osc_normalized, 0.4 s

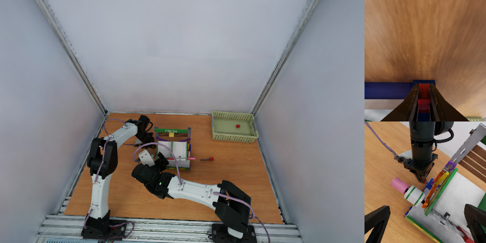R 280 95 184, 83 25 -49, 46 -81 35, 91. L 434 135 35, -1 -37 -93, 100 -4 1, 13. Camera -51 -64 895, 63 2 -77, 3 -100 0

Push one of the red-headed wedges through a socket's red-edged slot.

[-0.082, -0.029, 0.052, -0.051, 0.068, -0.014, -0.13, 0.000, -0.028, -0.001, 0.000, 0.000, 0.000, 1.00]
